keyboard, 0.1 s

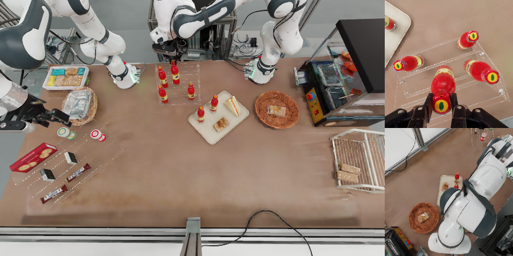R -139 757 731, -1 100 -5, -96 0 29, 29. Camera 1067, -3 93 37, 100 3 0

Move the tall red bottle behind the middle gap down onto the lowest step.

> x29
